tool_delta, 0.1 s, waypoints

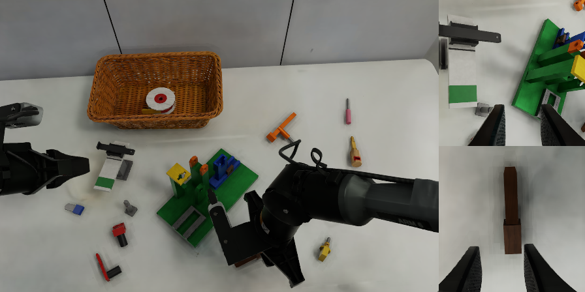R 80 628 164, -6 100 -6, -40 4 91, 27. L -231 494 263, 55 70 47, 83 -52 -20, 23. Camera 684, 0 85 52, 100 0 0

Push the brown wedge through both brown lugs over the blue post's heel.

R493503493497509498501 L499500500500500501499
